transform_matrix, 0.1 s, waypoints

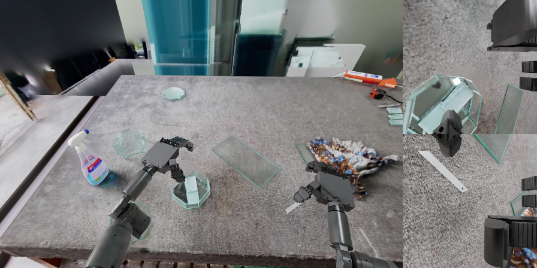R 445 -405 71, 32 20 -93, -63 78 -5, 121, tips -60 -29 152, -100 -166 147, -76 -187 143, -6 -90 65. L 541 90 95, -2 -35 -93, 100 -4 -1, 123, tips -62 50 146, -92 187 127, -70 213 122, -11 105 32. Base. Camera 58 1 730, 72 0 -69, 0 -100 -1
right matrix: -0.710 -0.628 0.317 0.445 -0.598 0.776 0.200 -0.405 -0.372 -0.048 -0.927 0.071; gripper: 0.121; thumb: -0.060 -0.029 0.152; index: -0.100 -0.166 0.147; middle: -0.076 -0.187 0.143; ring: -0.006 -0.090 0.065
left matrix: 0.034 0.999 -0.019 0.541 0.934 -0.039 -0.354 0.090 -0.355 -0.006 -0.935 0.095; gripper: 0.123; thumb: -0.062 0.050 0.146; index: -0.092 0.187 0.127; middle: -0.070 0.213 0.122; ring: -0.011 0.105 0.032
base: 0.000 0.000 0.000

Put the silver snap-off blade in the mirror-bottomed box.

right matrix: -0.706 -0.635 0.313 0.445 -0.607 0.770 0.196 -0.405 -0.365 -0.052 -0.929 0.072; gripper: 0.124; thumb: -0.059 -0.030 0.151; index: -0.100 -0.165 0.147; middle: -0.076 -0.186 0.143; ring: -0.006 -0.090 0.064
left matrix: 0.023 1.000 -0.012 0.526 0.934 -0.026 -0.358 0.110 -0.358 -0.004 -0.934 0.095; gripper: 0.124; middle: -0.071 0.214 0.122
base: 0.000 0.000 0.001
